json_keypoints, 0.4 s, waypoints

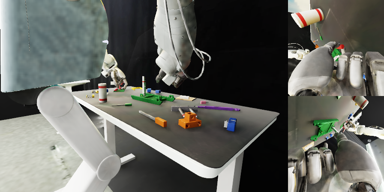R 390 -196 129, 9 77 -63, -97 20 10, 42, tips -40 -70 204, -36 -118 203, -18 -75 101, 2 -78 93, 20 -85 82. L 382 189 60, -41 -42 -81, 91 -11 -40, 11, tips -41 90 191, -42 110 193, -21 77 100, 0 79 94, 18 86 83. Camera -139 -683 200, 63 75 -19, 77 -64 0
{"right": {"points": [379.3, -288.8, 204.5, 420.2, -202.2, 126.0, 360.1, -189.9, 132.5], "thumb": [-40.1, -70.0, 204.0], "index": [-35.5, -117.6, 203.0], "middle": [-17.5, -75.4, 101.5], "ring": [2.3, -77.6, 93.5], "little": [20.0, -84.8, 81.7]}, "left": {"points": [430.4, 239.4, 157.3, 395.8, 187.4, 53.7, 367.6, 190.9, 66.0], "thumb": [-41.1, 90.3, 191.1], "index": [-42.1, 109.6, 192.8], "middle": [-20.6, 77.5, 100.0], "ring": [-0.4, 79.2, 93.9], "little": [17.9, 86.0, 82.7]}}

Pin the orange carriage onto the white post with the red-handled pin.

{"right": {"points": [368.2, -308.5, 204.2, 410.9, -226.0, 121.8, 348.5, -212.3, 128.1], "thumb": [-40.0, -70.3, 203.9], "index": [-35.4, -117.2, 202.9]}, "left": {"points": [445.4, 233.8, 157.5, 399.5, 180.8, 59.6, 381.9, 182.6, 68.9]}}
